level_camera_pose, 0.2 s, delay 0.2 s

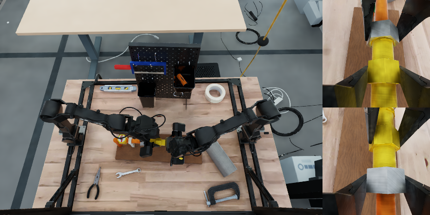R 17 917 262, -56 79 26, 6 -27 96, 42. L -42 910 266, 65 75 -11, -6 -10 -99, 37. Camera 1029, -3 89 45, 100 3 0
R504729316444579526506473596042 L489728317565575489494490401037

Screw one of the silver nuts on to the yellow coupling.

R504729316443581514506487599029 L489728316565576502494507400019
